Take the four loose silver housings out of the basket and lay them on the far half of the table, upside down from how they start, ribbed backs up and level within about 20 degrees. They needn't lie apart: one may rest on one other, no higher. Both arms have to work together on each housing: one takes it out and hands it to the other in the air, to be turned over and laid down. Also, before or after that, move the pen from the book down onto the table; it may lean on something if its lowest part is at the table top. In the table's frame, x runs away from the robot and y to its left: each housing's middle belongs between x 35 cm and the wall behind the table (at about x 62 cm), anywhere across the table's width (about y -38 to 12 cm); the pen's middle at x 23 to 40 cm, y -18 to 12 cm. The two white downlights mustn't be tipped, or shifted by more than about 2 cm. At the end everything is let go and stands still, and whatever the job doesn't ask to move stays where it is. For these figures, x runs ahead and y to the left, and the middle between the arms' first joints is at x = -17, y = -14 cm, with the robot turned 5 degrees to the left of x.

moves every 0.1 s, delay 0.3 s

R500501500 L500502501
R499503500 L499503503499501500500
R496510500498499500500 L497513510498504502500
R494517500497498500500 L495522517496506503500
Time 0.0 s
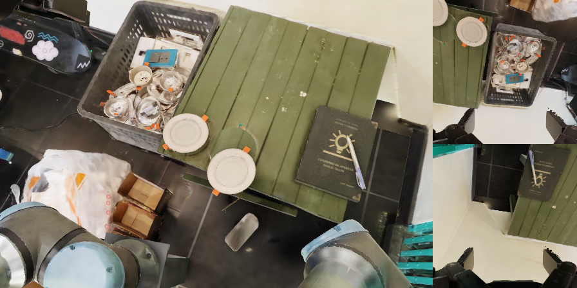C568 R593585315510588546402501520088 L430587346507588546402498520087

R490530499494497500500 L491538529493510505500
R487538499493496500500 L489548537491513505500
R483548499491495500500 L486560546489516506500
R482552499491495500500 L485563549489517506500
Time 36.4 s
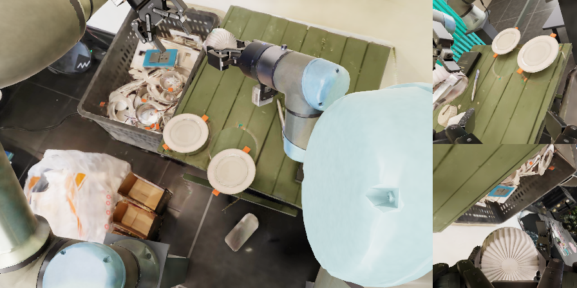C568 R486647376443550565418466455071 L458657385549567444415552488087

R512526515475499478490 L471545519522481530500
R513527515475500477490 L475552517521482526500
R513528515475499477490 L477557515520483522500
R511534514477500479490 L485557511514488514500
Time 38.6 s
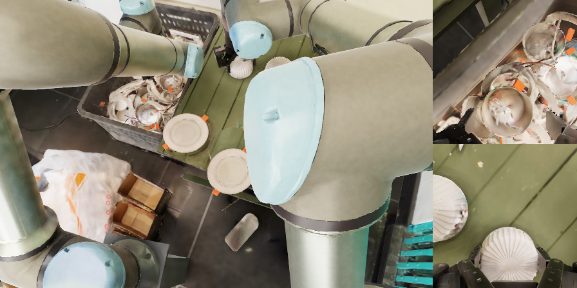C568 R497689389500600500405500469071 L439710397500600499409500459087

R500489500500500500511 L500516506
R500476500 L499516506
R500467501 L499514504
R500460501 L499510503
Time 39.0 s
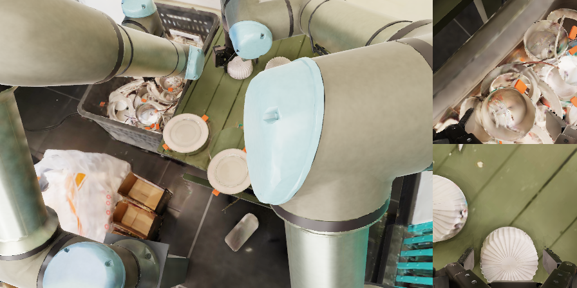C568 R497688389500600500405500469087 L440713398500600499409500459087

R500461501 L500508502
R500468501 L500507502
R500477501 L500507501
R500488501 L500506501
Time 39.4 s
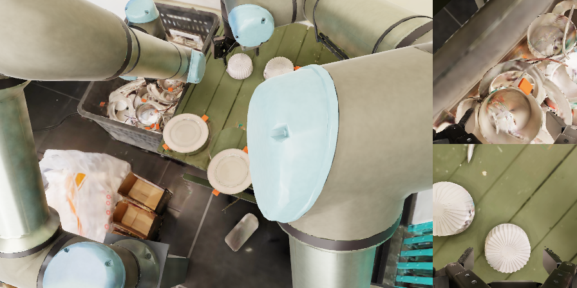C568 R497678389500600500405500469087 L439718399500600499409500459087

R500494501 L500504501
R500497501 L499502501
R500498500
R500498500
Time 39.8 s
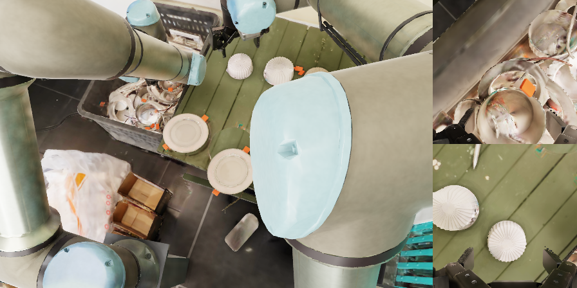C568 R497671389500600500405500469087 L439721399500600499409500459087

hold
hold
hold
hold
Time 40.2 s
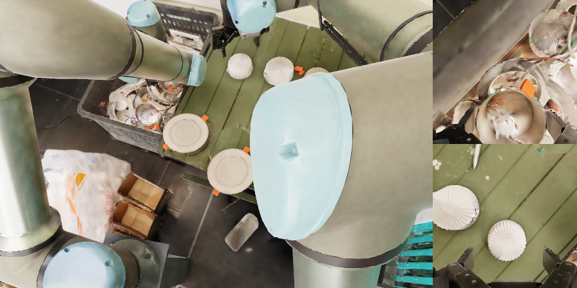C568 R497670389500600500405500469087 L439721399500600499409500459087

hold
R500497500 L500499500501500500460
R499494500 L500499500501500501460
R499488498502501503500 L500500500500500501460
R498484498504501504500 L501499500500500500460
R498480495508502508500 L501496500500500500460
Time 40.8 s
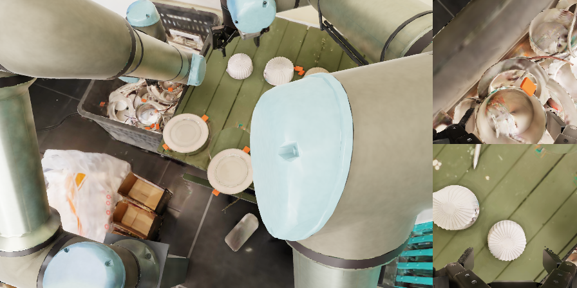C568 R497670389500600500405500469087 L439721399500600500409500459082

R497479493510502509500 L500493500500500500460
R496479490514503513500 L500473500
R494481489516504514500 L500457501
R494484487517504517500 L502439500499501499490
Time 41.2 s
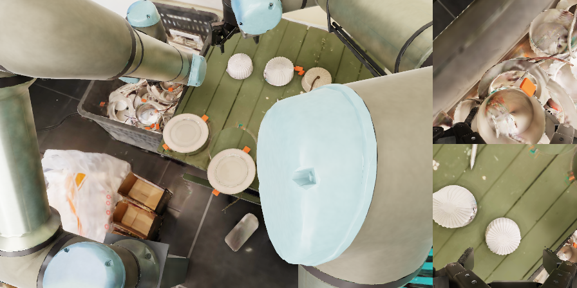C568 R496664387494600506405496470087 L439720399500600500409500459078

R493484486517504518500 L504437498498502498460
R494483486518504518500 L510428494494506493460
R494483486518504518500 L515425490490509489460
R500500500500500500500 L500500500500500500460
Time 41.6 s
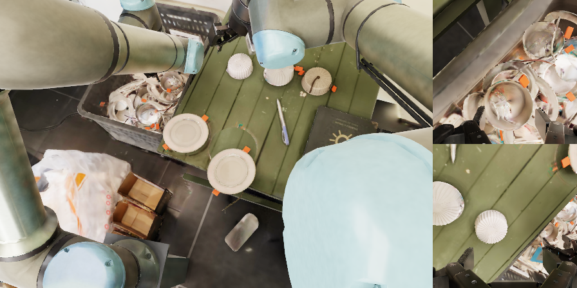C568 R494657383477594526405484472087 L440705398500600498409499459060

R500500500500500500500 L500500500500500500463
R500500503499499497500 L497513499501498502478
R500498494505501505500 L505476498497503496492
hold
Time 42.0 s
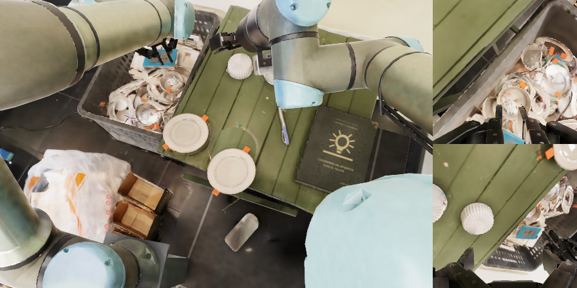C568 R493654380466585539407475472087 L442691397506600493407503464015

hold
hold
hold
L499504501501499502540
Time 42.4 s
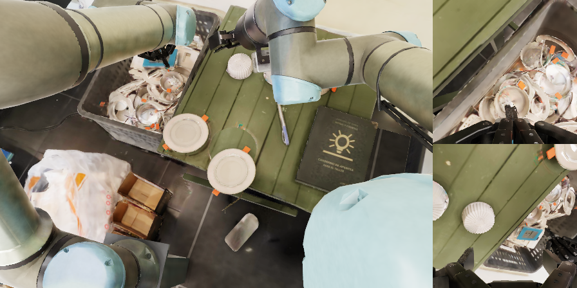C568 R492653380465584541407475472087 L442689396507599492407504464000

L498507502502499503540
L496520503504497504540
L495530503505496504540
L495537502505496504540
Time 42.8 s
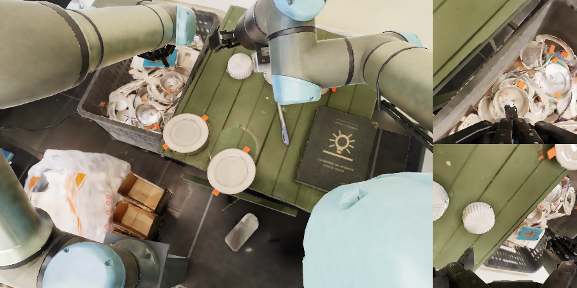C568 R492653380465584541407475472087 L442690397506600493407503464006

L497536502504497504540
L498533501502499502537
L500529500500499501525
L500520499499500500513
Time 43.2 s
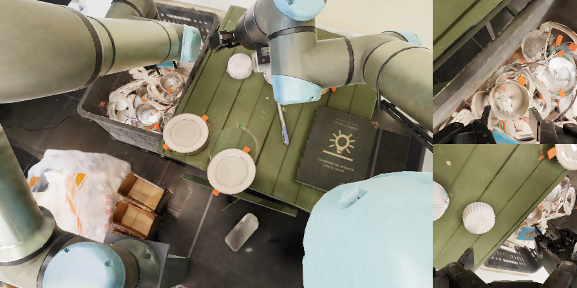C568 R493653380465584541407475472087 L440699398501600499408501460056

L500514499
L500506501
L500504500
hold
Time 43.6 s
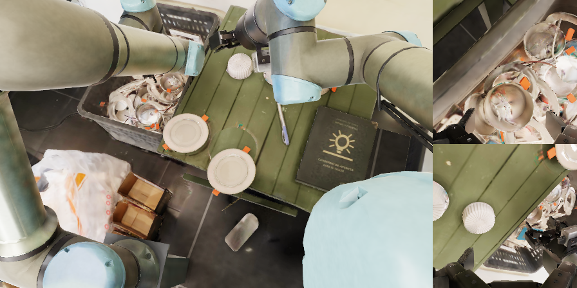C568 R493653380465584541407475472087 L440708398500600500409500459087

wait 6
L500504500
L500508501
L499514501
L499518501
L499517501
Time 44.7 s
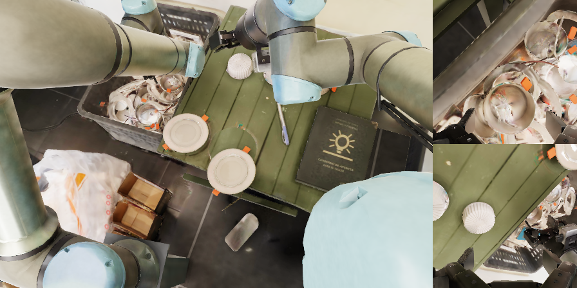C568 R493653380465584541407475472087 L440710398500600500409500459087

L500515501
L500511501
L500509501
L501507501
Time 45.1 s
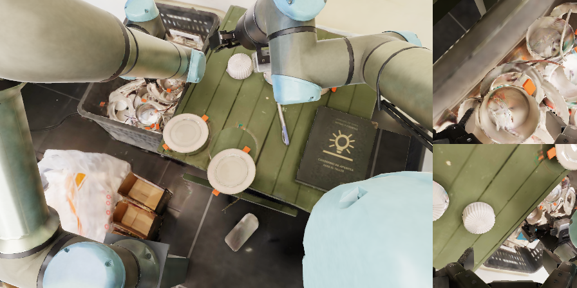C568 R493653380465584541407475472087 L440716398500600500409500459087

L501507501
L501506501
L501504501
hold
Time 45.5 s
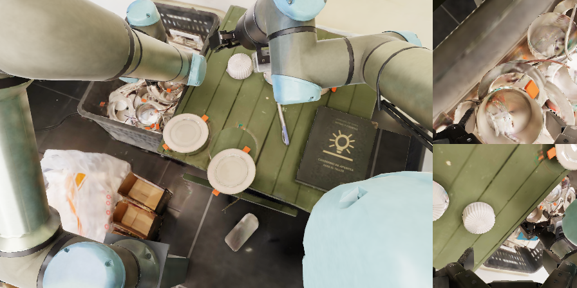C568 R493653380465584541407475472087 L440720398500600499409500459087

hold
hold
hold
hold
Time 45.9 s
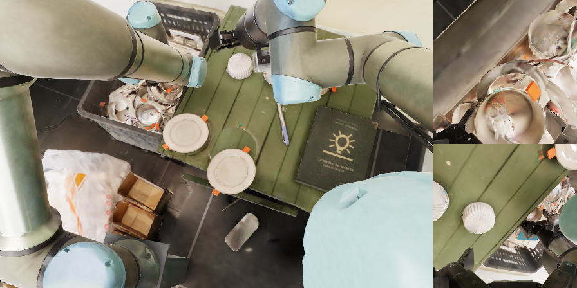C568 R493653380465584541407475472087 L440721398500600500409500459087

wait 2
R499498500 L500500500500500500460
R499495500 L500500500500500500460
R499489499501501501500 L500500500500500500460
R499484498503501502500 L500500500500500500460
R498482495505501505500 L500496500500500500460
R498482494506501507500 L500493500500500500460
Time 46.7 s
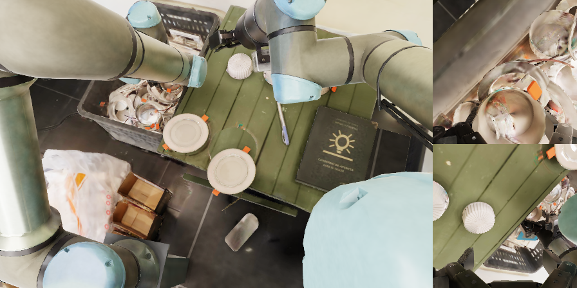C568 R492653380465584540407475472087 L440721398500600500409500459076

R497485492508502509500 L500473500
R496488492509502510500 L500456500
R495492491511502512500 L501439499499501499490
R496491491511502512500 L503436497498502498490
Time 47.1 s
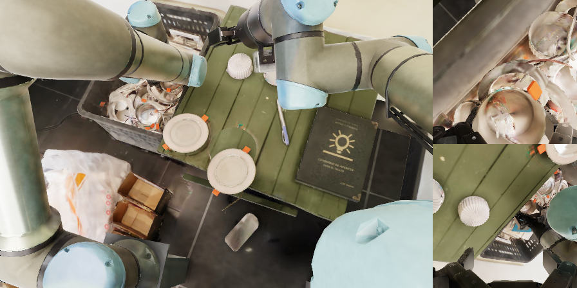C568 R492647379460579546409471471087 L440720398500600499409499459076

R496492490511502513500 L510428494493506493490
R496493490510502512500 L514423490490509489490
R496494490511501513500 L522431485485513482490
R495493490511501513500 L525442481482515478490
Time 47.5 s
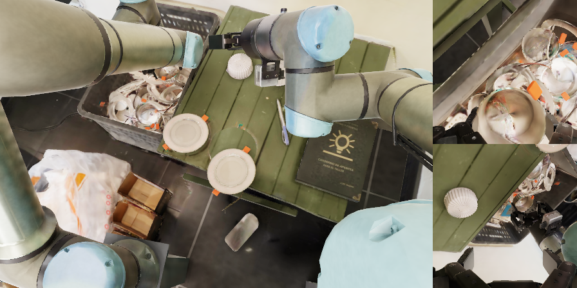C568 R490643376451566557413462469087 L441700397501600497408500460076

R496493489511501513500 L529454478480517474490
R495492489510501513500 L530457477481517473490
R496493489510501513500 L531460477482516471490
R496493490510501513500 L531459478483515470490
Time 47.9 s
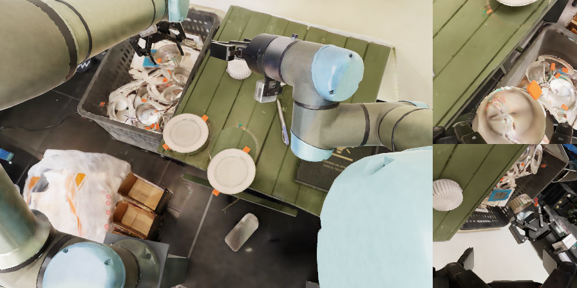C568 R489640372443549566419453464087 L449676392521595476404515474076

R496493490510501513500 L530459478484514468490
R496493490510501513500 L530459477485513468490
R496493490510501513500 L529459478486511467490
R497494489510500512500 L530459478486510466490
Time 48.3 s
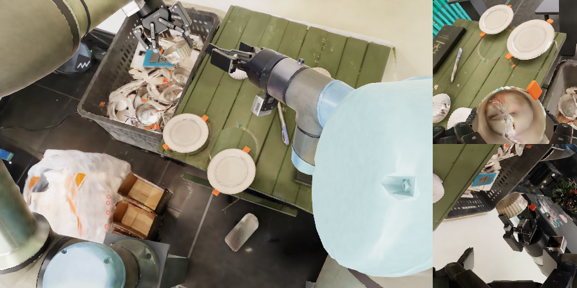C568 R487637369437530572427446459087 L460661383545574449411544487076

R497494491509500511500 L529460479487507466490
R497494492508500510500 L529460479488506466490
R497495494506500508500 L524466482491503471490
R498496495504500506500 L521471486492502475490
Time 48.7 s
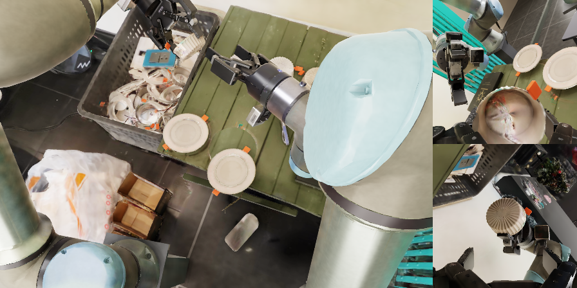C568 R486635365435510575436441452087 L471646375560540431435575486076

R499498497502500503500 L513483491495501485490
R499499498502500502500 L509489495497501490490
L502496497499500497490
L501498499
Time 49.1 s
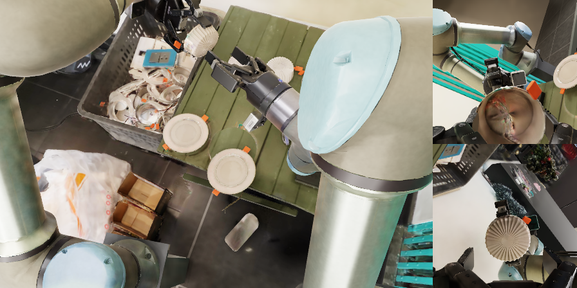C568 R485633363434499575441438448087 L479635369566509425463591478076

hold
hold
hold
R496499503
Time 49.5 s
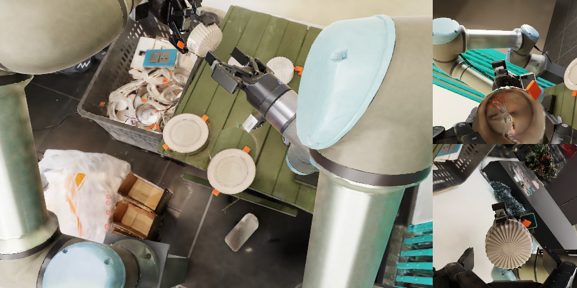C568 R485633363434497575442439447087 L481633368566504425468592477076

R493498507
R487498514
R484498518
R484499518
R488499515
